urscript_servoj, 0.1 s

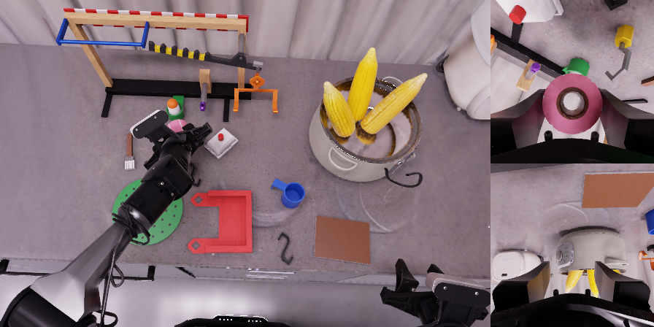R joints -27 33 -35 24 48 -27, 203 -329 168, 80 -10 -59, 13 99 1, 54. L joints -28 109 -89 42 42 -88, 489 148 123, 73 12 -68, -45 83 -33, 52. Camera 139 0 772, 40 -1 -91, 3 -100 2
servoj([-0.4635, 0.5778, -0.6153, 0.4109, 0.8374, -0.4773]) # right
rq_move(95) # right
servoj([-0.4936, 1.9054, -1.5539, 0.7295, 0.7403, -1.5329]) # left
rq_move(101) # left

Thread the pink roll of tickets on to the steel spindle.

rq_move(94) # right
servoj([-0.5031, 2.0054, -1.5327, 1.2222, 0.5426, -1.6199]) # left
rq_move(223) # left
